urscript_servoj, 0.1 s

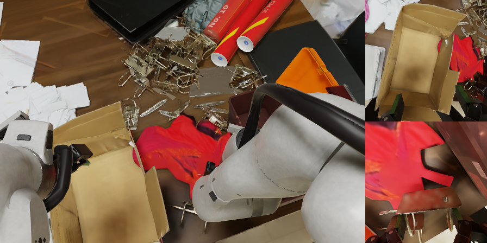R joints 36 6 -13 -170 34 182 21, 315 -235 105, 9 0 -100, -51 -86 -4, 77. L joints -4 -44 -21 -161 -22 136 -29, 360 137 381, 29 -14 -95, 35 -90 24, 88. Camera 73 -13 1049, 44 -15 -89, -33 -94 0
servoj([0.6208, 0.1115, -0.2265, -2.9756, 0.5982, 3.1745, 0.3621]) # right
rq_move(32) # right
servoj([-0.0762, -0.7624, -0.3592, -2.8094, -0.3893, 2.3781, -0.5149]) # left
rq_move(0) # left

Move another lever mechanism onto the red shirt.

servoj([0.3649, 0.0673, 0.0756, -3.0637, 0.6587, 3.2320, 0.3193]) # right
rq_move(102) # right
rq_move(1) # left
